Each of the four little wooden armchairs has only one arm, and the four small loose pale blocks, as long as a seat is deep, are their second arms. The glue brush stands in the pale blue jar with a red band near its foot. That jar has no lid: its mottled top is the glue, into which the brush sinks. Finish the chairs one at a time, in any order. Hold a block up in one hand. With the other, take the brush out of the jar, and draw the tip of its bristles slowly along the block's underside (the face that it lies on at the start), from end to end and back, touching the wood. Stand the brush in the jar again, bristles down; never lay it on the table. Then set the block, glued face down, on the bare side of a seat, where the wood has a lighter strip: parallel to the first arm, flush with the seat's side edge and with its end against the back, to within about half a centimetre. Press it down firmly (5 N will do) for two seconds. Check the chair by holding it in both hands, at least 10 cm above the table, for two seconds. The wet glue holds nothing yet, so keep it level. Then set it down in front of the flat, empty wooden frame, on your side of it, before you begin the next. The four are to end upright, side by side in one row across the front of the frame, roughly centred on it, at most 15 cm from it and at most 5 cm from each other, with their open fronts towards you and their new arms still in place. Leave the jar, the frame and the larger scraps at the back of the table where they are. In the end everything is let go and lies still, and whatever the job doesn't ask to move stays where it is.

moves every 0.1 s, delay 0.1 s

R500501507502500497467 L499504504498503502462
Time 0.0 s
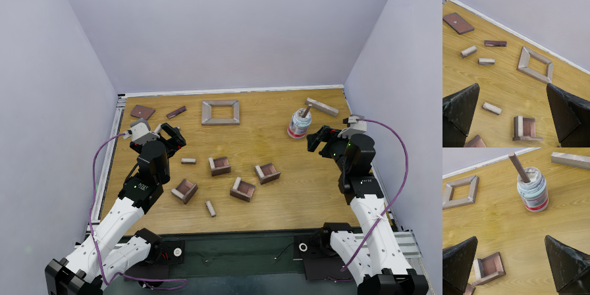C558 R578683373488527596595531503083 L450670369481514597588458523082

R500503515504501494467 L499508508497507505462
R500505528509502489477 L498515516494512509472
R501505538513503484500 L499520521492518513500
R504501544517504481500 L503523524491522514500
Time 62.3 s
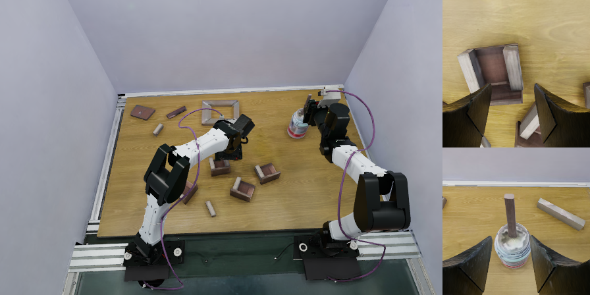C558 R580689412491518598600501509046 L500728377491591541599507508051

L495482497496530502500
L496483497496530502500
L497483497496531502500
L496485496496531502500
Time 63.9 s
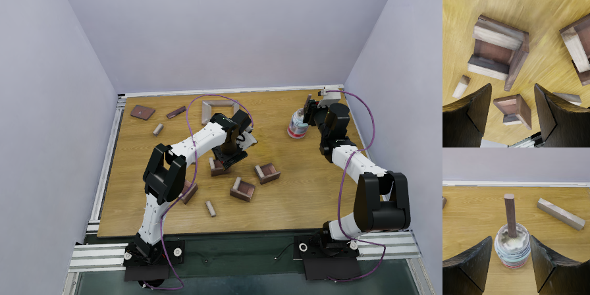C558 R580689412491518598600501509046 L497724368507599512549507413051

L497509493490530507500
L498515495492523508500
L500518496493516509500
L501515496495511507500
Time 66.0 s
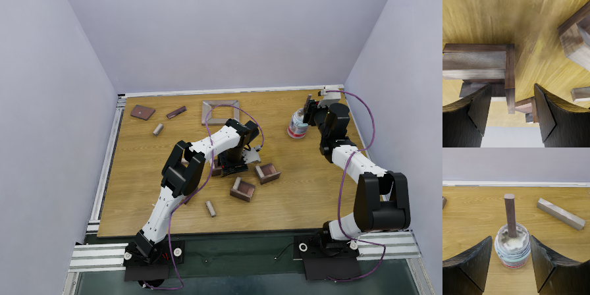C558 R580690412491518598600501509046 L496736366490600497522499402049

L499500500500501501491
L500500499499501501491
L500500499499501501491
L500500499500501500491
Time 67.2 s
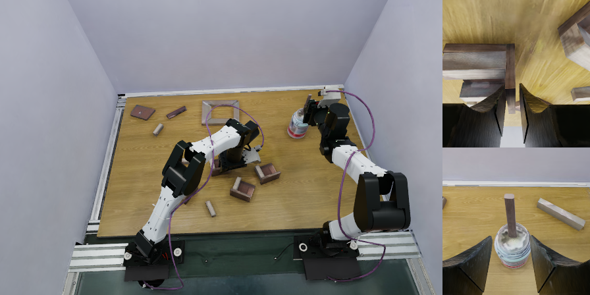C558 R580690412491518598600501509046 L496736366490599497522499402014

L499500499500501500495
L500500499500501500495
L500500499500501500495
L500500499500501500495
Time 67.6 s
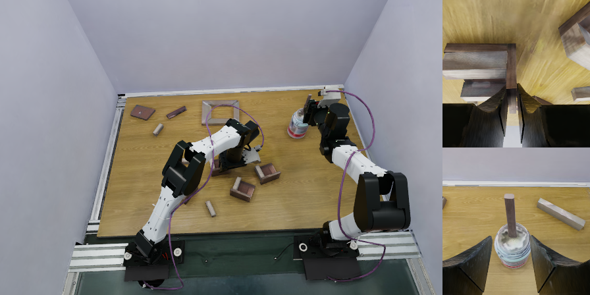C558 R580690412491518598600501509046 L496736366489599497522500402009

L499500499500501500506
hold
L500496499
L500491499
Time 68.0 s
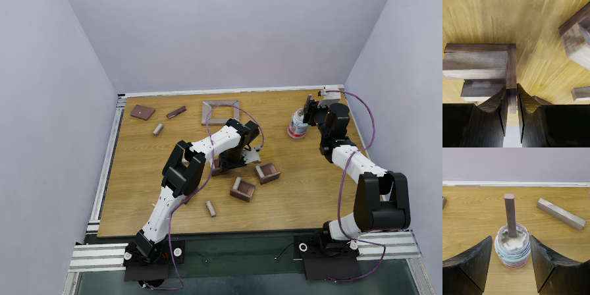C558 R580690412491518598600501509046 L496736366489599497522500402009

L495481497499496500500
L489470496500491500500
L482460495500484500500
L475452494501478499500
L476452496502479498500
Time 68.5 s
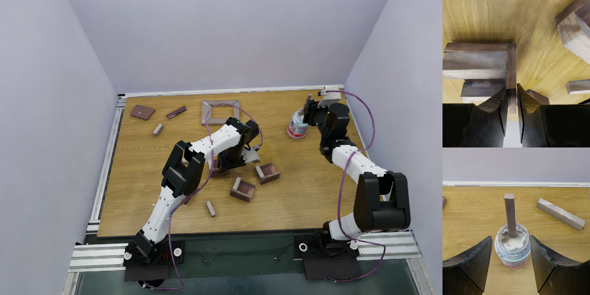C558 R580690412491518598600501509046 L494733364487599495527498404009

L474447496503476497500
L474446494503474497500
L474451492502471497500
L473454490501469497500
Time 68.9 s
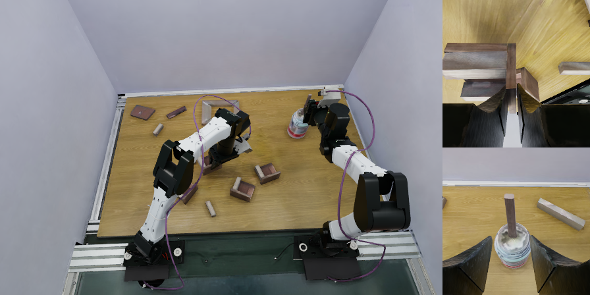C558 R580690412491518598600501509046 L487722364488599494547500412009

L474464490501468497500
L477472490501468497500
L480478490501468498500
L480483488500468498500
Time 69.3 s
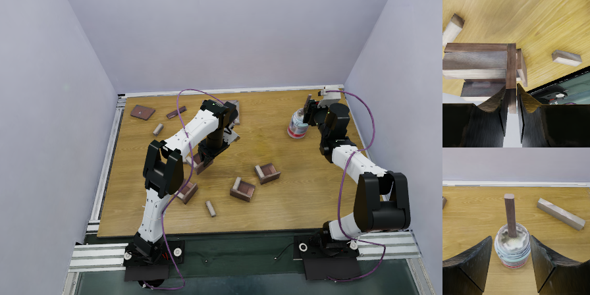C558 R580690412491518598600501509046 L480715363490599492570501429009

L481486488500468498500
L482487488500468498500
L485486490501468498500
L488485492501468497500
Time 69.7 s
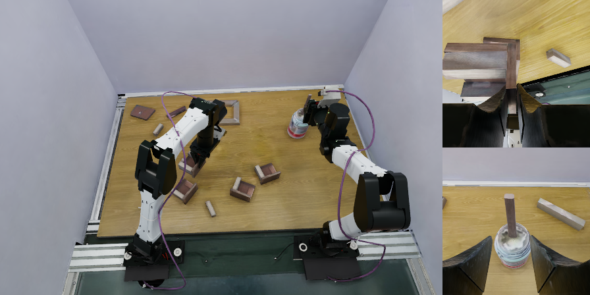C558 R580690412491518598600501509046 L474713361492599489587502451009

L489486493501467497500
L490487494501467497500
L491487495501467498500
L493487496502468498500
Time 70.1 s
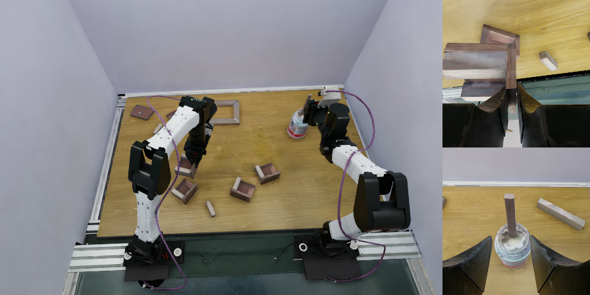C558 R580690412491518598600501509046 L471712360495599488598503478009

R489501493499501500495 L495487497502468498500
R478501485499501500495 L495487497501468498500
R467503476498501500495 L496487498502470497500
R461503469 L497488498501473497500
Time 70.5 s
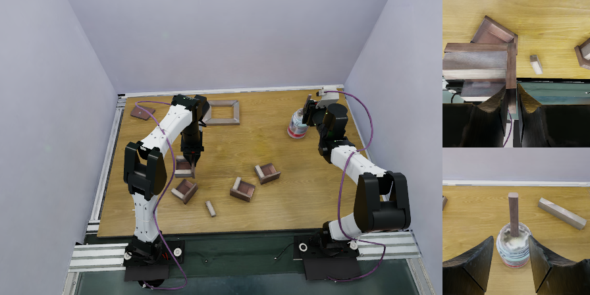C558 R577690410491519598600500509042 L469710361497599488600504506009

R465500467498504501500 L498489498501476497500
R479500475498505501500 L499489498502481497500
R481503475497506501500 L499490498502482497500
R480507473496507500500 L499489499502482497500
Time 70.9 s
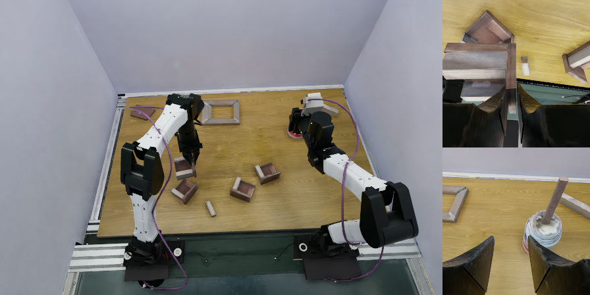C558 R564689403487519597599500513041 L469710361499599487597504525009

R473509469496507500500 L499489501502480497500
R477506473497505500500 L498489502502483497500
R481505474497506500500 L499489502502482497500
R483506473497508500500 L499489502503482497500
